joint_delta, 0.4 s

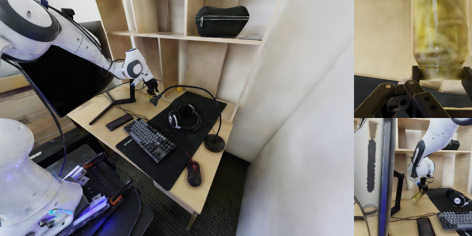R joints 47 50 -34 -92 20 149 79, 734 202 104, 32 -12 -94, 90 35 26, 52. Camera 160 -417 554, 62 44 -65, 58 -81 0

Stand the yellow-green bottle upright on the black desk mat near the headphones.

R646516343433374418644460
